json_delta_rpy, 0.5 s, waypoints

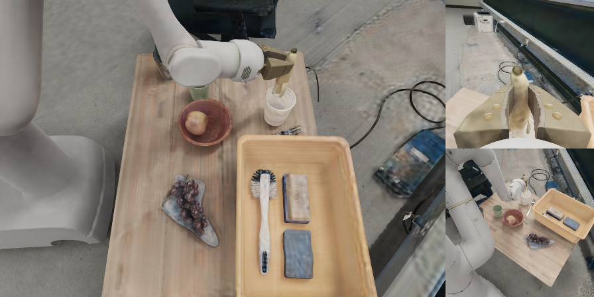R 749 100 232, 92 20 -32, 25 -96 11, 27. Camera 549 -411 784, 3 45 -89, 100 -6 1

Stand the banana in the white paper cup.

{"arm": {"position": {"x": 8.6, "y": -11.1, "z": 1.5}, "rotation": {"roll": 3.0, "pitch": -3.5, "yaw": -3.0}, "grip": 0.00}}
